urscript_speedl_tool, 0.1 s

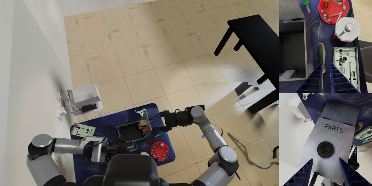R 105 1058 337, -83 56 7, 17 37 -91, 59. L -59 1153 185, 51 85 12, 21 1 -98, 17. Camera 1272, 1 89 46, 100 -1 0

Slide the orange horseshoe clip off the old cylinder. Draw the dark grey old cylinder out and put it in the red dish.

speedl(in_tool([0.000, 0.000, 0.000, 0.00, 0.00, 0.00]), a=5) # right
rq_move(107) # right
speedl(in_tool([0.139, -0.088, -0.020, 0.00, 0.72, -0.03]), a=5) # left
rq_move(210) # left
